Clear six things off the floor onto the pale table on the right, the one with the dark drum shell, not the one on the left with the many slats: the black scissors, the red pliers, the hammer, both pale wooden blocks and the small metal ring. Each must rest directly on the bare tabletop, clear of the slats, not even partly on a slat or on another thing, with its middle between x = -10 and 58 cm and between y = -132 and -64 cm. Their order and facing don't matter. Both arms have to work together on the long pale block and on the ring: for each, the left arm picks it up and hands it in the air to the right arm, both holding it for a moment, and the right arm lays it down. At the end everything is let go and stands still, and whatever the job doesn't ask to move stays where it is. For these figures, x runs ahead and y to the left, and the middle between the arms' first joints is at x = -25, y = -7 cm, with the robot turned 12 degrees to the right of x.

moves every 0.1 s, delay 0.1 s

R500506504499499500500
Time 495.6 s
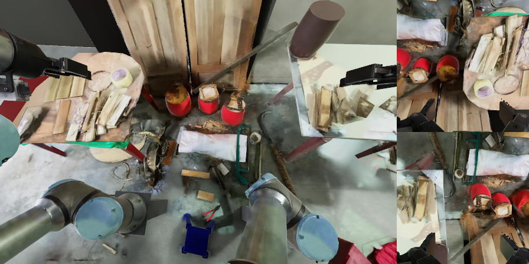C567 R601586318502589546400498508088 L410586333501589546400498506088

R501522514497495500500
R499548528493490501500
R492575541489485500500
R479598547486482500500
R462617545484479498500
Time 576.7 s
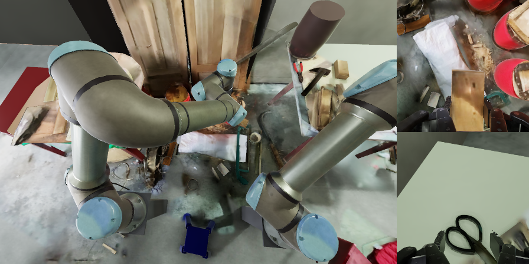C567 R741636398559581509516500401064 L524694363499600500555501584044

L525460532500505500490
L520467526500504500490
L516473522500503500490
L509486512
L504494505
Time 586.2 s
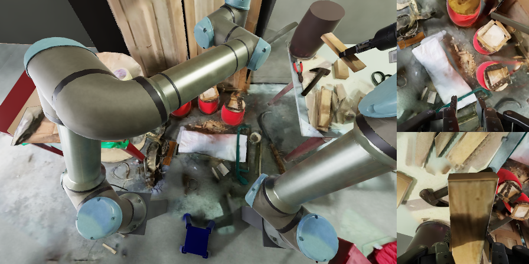C567 R655629392482587546406499466045 L528649384499600500561500579030

R551519526499513500490
R576531537498519499490
R592542543498525499490
R601553544498528499490
R603561540500530500490
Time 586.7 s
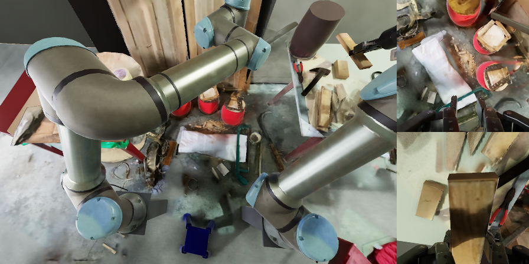C567 R683641406495588547400499491045 L528649384499600500561500579030

R598566534501530500490
R588566526502528500490
R573561518502525499490
R556549511502519499490
R534531505502513500490
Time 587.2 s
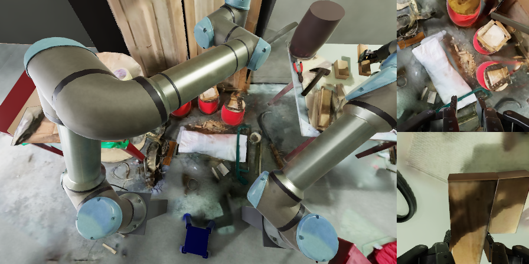C567 R723670419516587546406500534045 L528649384499600500561500579030

R516514502501506500490
R504504500
hold
hold
hold
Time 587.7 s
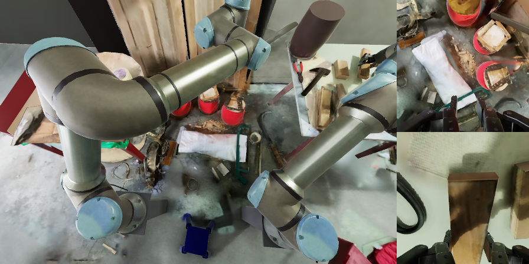C567 R729675420520587545409499542045 L528649384499600500561500579030

R500506500
R500512500
R500517500
R500517500
R500511500
R500507500
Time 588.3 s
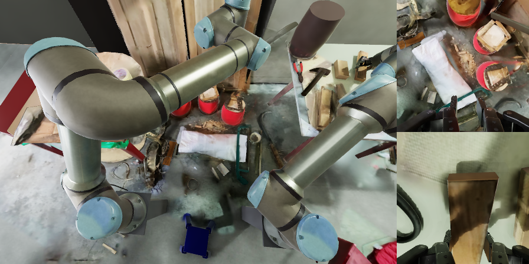C567 R729681420520587545409499542045 L528649384499600500561500579030

R500505500
R500504500500499500518
R500502500500500500518
R500501500500500500518
R500501499500500500514
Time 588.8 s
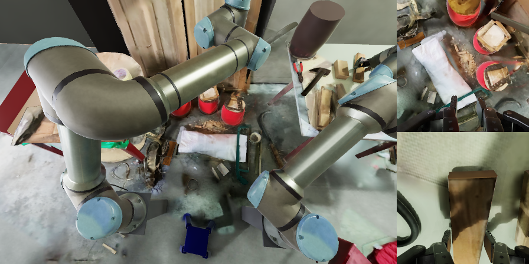C567 R729682420520587545409500541049 L528649384499600500561500579030

R500494499
R500487500
R500469499
R500456499
R493444494497505501465
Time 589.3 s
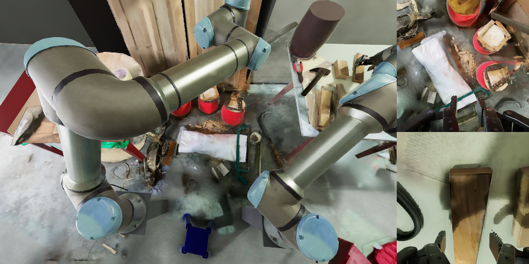C567 R729677420520587545409499541063 L528649384499600500561501579030

R488440490495509503465
R479440483492513504466
R475443480492513505482
R468448475492514505500
R465451473492514506500
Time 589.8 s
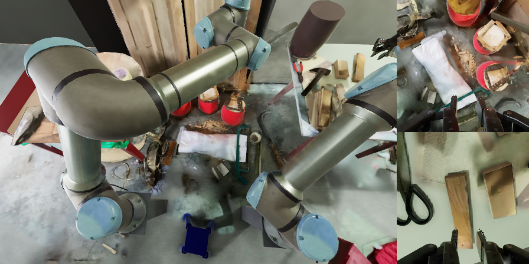C567 R721652413521592533417499555028 L528649384499600500561501579030

R461455471492514506500
R461457471492514506500
R459459470493514506500
R458460470493515507500
R459463472494514507500
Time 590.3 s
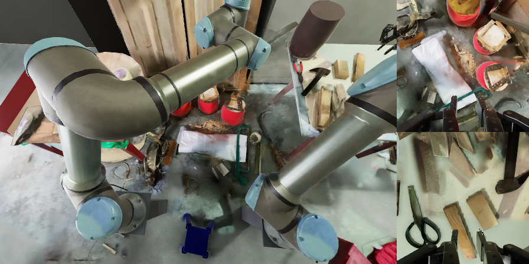C567 R703633400517597517431500572028 L528649384499600500561501579030

R461465474495513507500
R469470479496510505500
R474476482497508505500
R486486491498504503500
R494492496
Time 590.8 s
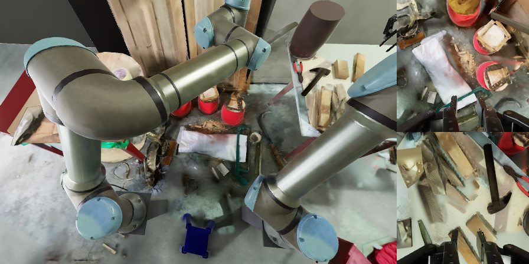C567 R688620390510599507444500583028 L528649384499600500561501579030

hold
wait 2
L501503500
L504512499500498500500
L509526497499496500500
L515543494499493500500
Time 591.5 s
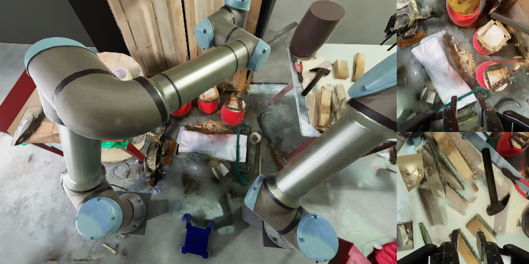C567 R688619390509599507445499584028 L528649384500600500560500580030

L519557491498490500500
L521569487498488501500
L521580482498486501500
L520589476498484502500
L517598470498482502500
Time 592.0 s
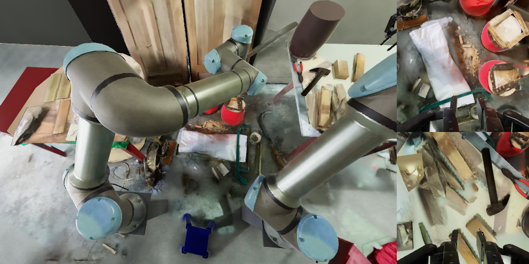C567 R688619390509599507445499584028 L537679379499600498544503590030

L514604464498481502500
L508608457498480502500
L501610451498479502500
L493610445497478503500
L485608441497477503500
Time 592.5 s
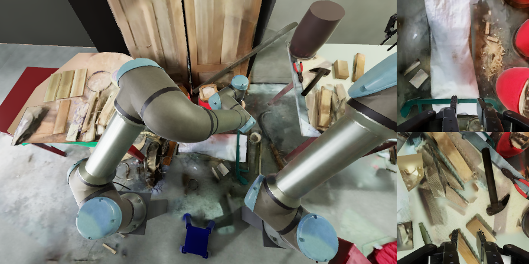C567 R688619390509599507445499584028 L541726361497600494514506599030

L478604436498476504500
L469599433498476504500
L461592431498477505500
L454584431498477505500
L448575432499477505500
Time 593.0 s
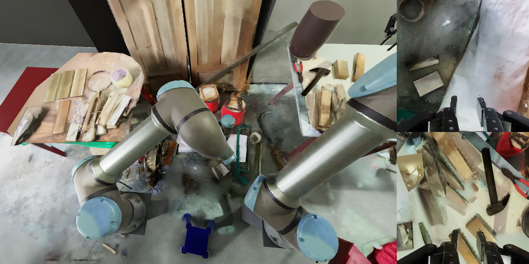C567 R688619390509599507445499584028 L528771332494599489477509597030

L444566434499477505500
L441556437499478505500
L440547441499479505500
L440538446500480505500
L441530451500481505500
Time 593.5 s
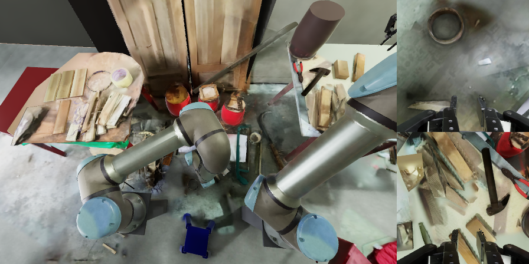C567 R688619390509599507445499584028 L502798304491599486444507582030

L445522456500483505500
L449516462500485504500
L455512468500487504500
L461508474500489503500
L469505479500491503500
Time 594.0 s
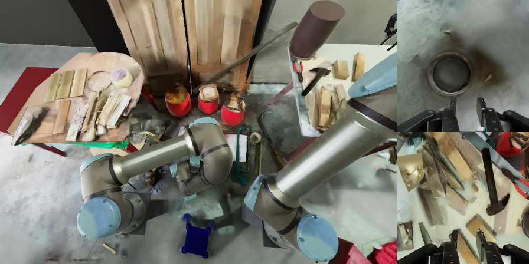C567 R688619390509599507445499584028 L481806287489598484426502567030

L477503485500493502500
L486502490500496501500
L493501496
L497500498
hold
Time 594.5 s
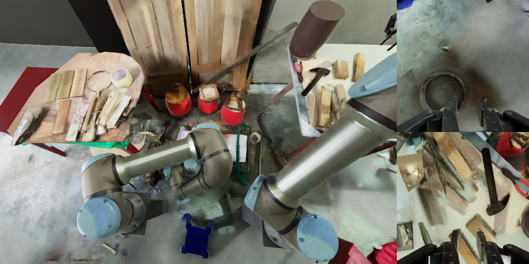C567 R688619390509599507445499584028 L472807281488598483420500560030

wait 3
L499506498505500497500
L498511496510500493500
L497515495513500491500
L497515496513500491500
L498516498508500494500
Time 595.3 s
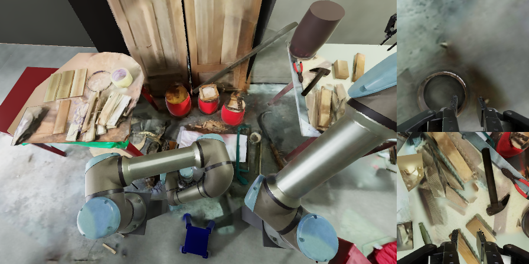C567 R688619390509599507445499584028 L471811280496600495420500560030

L499516499504500497500
L500516500
L500517499
L499514500
L499511500
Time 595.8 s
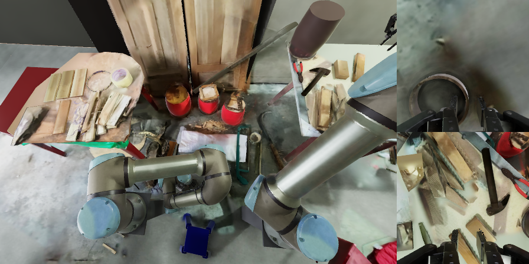C567 R688619390509599507445499584028 L471818279501600500420501560030

L499508500
L500505500500500501470
L500502500500500501470
L500500500500500500473
L501500500500500500488
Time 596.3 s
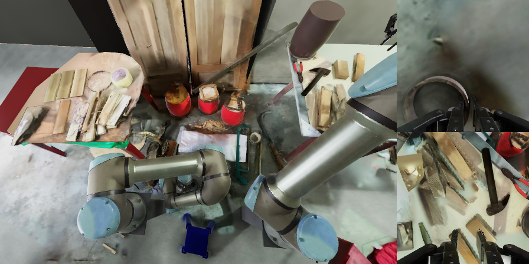C567 R688619390509599507445499584028 L470821279500600500420500560012

L500500500500500500493
L500500500500500500493
L501493500500500500493
L500485500
L501470506
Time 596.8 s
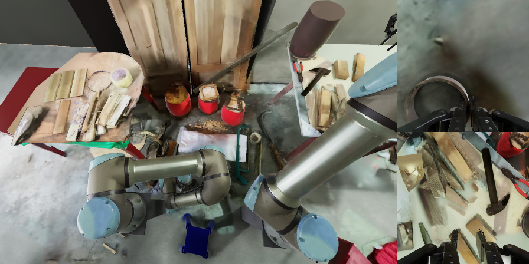C567 R688619390509599507445499584028 L470819279500600500420500560007

L503460511
L507451526503500497494
L509450535506501495494
L512449545512502491494
L512450546514503489494
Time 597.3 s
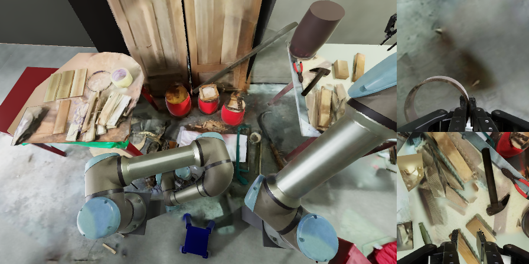C567 R688619390509599507445499584028 L473800289504600504420500560007

L513450546517504487494
L514450546517504487494
L515449544518504486494
L515448544517504486494
L515446541517504485494
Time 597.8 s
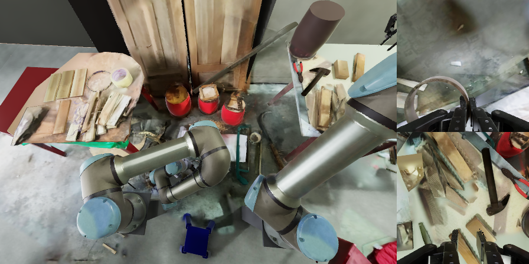C567 R688619390509599507445499584028 L479777309525592529424500565007

L516445540517504485494
L516444537517504485494
L517443536516504485494
L518442532516504485494
L519440530516504484494
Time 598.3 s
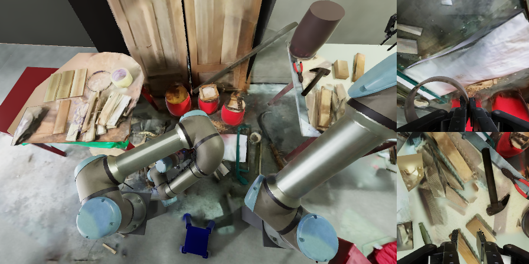C567 R688619390509599507445499584028 L486752326548573548429500570007

L520439526516504484494
L520438525515504484494
L521437520515504484494
L521435517515504483494
L521434511515504483494
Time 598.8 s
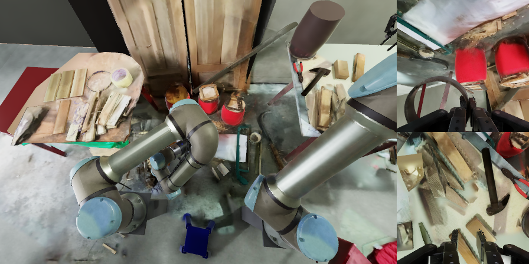C567 R688619390509599507445499584028 L495724337566545559433500575007

L521434509515503483494
L522434504515503483494
L523434500514504483494
L522434495514504483494
L522435492514504482494
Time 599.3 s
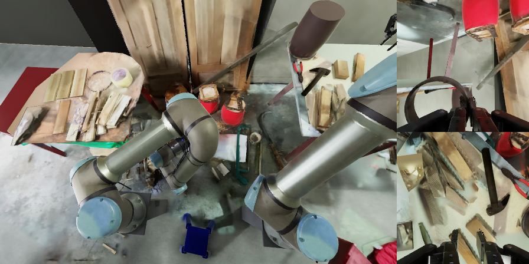C567 R688619390509599507445499584028 L505694339578512562438500578007

L521436487514504482494
L521436485513504482494
L520440481512504483494
L519444481512503483494
L514455482510503486494
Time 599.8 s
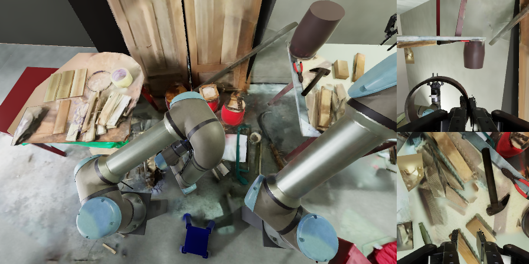C567 R688619390509599507445499584028 L514666333580477555443500582007

L512463485508502489494
L506480491504501494494
L503491497
hold
hold
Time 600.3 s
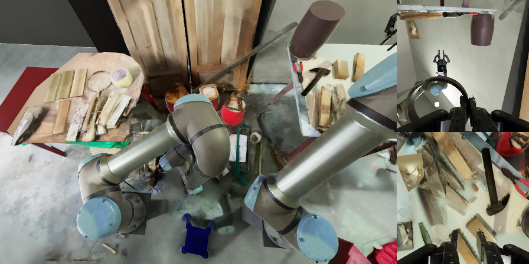C567 R688619390509599507445499584028 L518654328577463551445500584007

hold
R492504500499500501500
R471515498498498506500
R439531495495496513500
R406542488492494520500
R379550479488493525500
R358552465486493529500
